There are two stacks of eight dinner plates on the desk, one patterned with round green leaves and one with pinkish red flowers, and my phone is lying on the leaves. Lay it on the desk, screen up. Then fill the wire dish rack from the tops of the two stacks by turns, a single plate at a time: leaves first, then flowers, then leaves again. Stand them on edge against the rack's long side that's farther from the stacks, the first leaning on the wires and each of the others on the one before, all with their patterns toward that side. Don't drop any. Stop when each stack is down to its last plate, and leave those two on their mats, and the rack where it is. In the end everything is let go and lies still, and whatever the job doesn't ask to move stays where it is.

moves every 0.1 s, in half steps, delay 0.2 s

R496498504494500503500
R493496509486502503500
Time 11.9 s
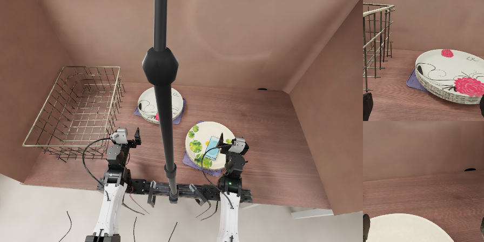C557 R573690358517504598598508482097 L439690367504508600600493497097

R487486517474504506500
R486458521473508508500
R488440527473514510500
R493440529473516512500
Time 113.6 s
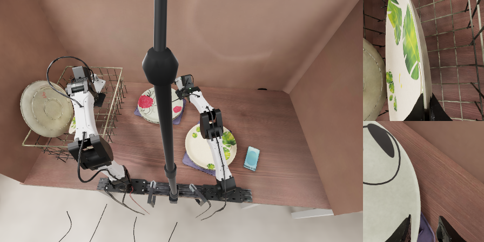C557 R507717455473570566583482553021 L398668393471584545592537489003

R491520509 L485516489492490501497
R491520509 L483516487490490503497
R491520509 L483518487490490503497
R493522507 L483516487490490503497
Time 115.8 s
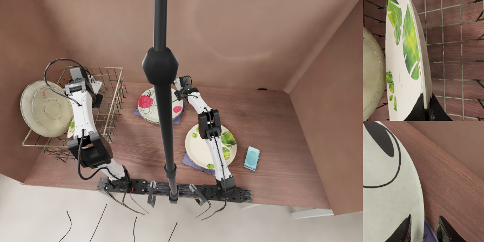C557 R505720456474570567583481552021 L393671391469586540593536495003

L499518512499506494497
L501512512499508494514
L495508510500508496511
L479492512497510510523
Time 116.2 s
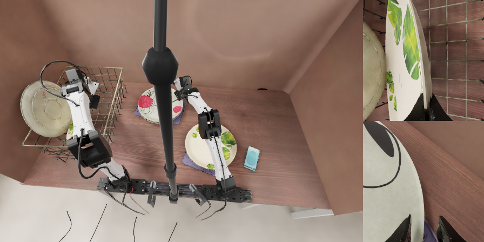C557 R505720456474570567583481552021 L390672391470587540594534497005

L465476513496510522515
L445456515497512534522
L429442514496510541515
L415434512494510543522
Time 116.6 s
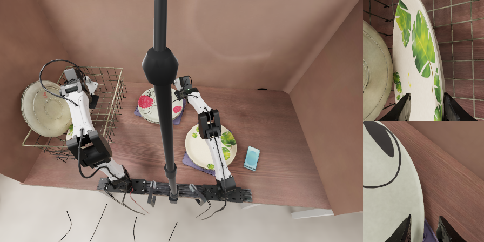C557 R505720456474570567583481552021 L388670391466585541592540494032

L405432513492510543516
L397434511490510541523
L392438510488510541516
L398450509487512537522
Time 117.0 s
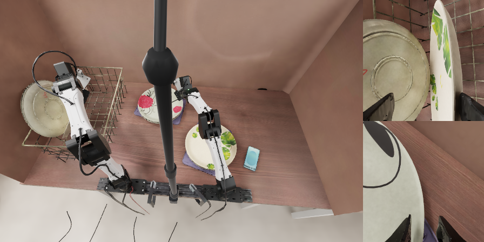C557 R505720456474570567583481552021 L375658393450575544580559491062

L406462508487512533515
L420474507486510525507
L421484509486510525500
L417486512488510527500
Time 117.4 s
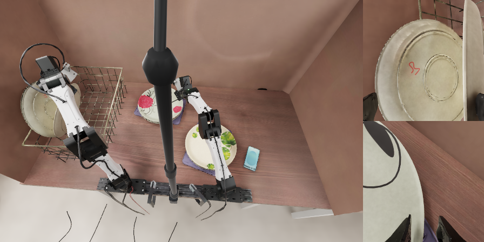C557 R505720456474570567583481552021 L359647394437564545566574489088

L437496510488510521500
L439504510488510519500
L441504513490510519500
L445512511491510515500
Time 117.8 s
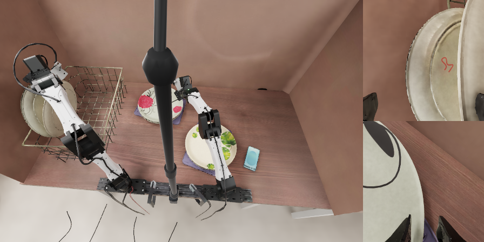C557 R505720456474570567583481552021 L347642394429554545555583486088

L453524512489510511500
L459532516489510509500
L465542517486510505500
L470552519486510501500
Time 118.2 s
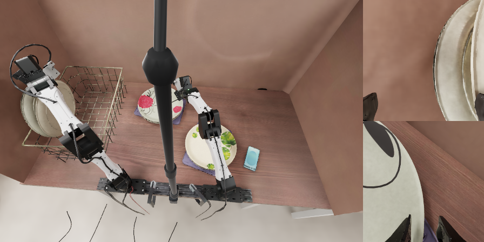C557 R505720456474570567583481552021 L338637393422544545543589486088

L478552520488510499500
L482550520490510497500
L484548520492510497500
L480546520492510499500
